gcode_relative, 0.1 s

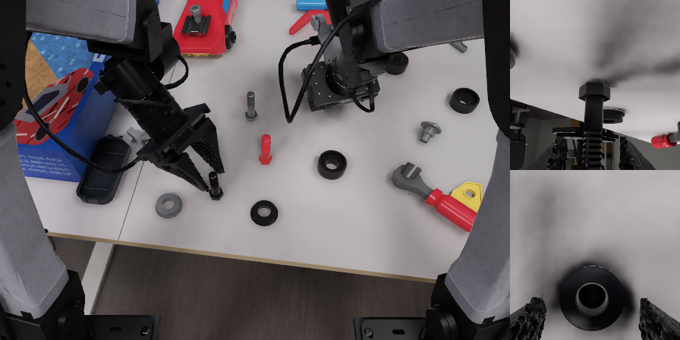R 402 -121 20, 40 10 -91, 26 -97 0, 61. L 225 69 48, -40 -54 -74, 82 -57 -3, 35. Camera -84 -3 555, 53 1 -85, 1 -100 -1

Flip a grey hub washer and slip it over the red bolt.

T1 G91 G1 X-0.1 Y-0.3 Z-1.5 A-0.1 B0.2 C0.0 S61.5
T2 G91 G1 X-0.5 Y2.0 Z5.5 A0.1 B0.2 C-0.3 S36.0
